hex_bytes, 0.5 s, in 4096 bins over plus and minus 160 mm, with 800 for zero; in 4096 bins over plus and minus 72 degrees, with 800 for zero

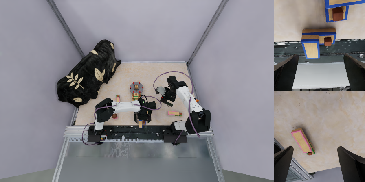R 248 847 366, -18 98 7, 38 0 92, 83. L 25 921 217, 3 100 -6, 100 -3 -2, 83. Camera 979, -2 88 48, 100 2 0

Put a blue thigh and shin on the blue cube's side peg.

80080080080080080008C7FC80180080080080008D
